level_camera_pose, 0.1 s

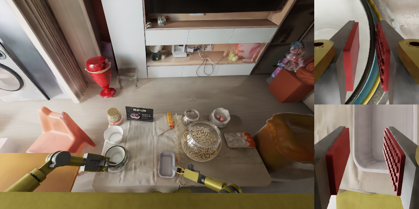R 124 893 255, -56 69 45, 76 65 -5, 27. L -284 931 290, 57 81 17, 1 20 -98, 13. Base. Camera 1022, 0 75 66, 100 0 0
R531723314444569545576565495027 L429733322557581517501520402013 B500500500

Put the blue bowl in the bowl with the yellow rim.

L429733322557580517501520402021
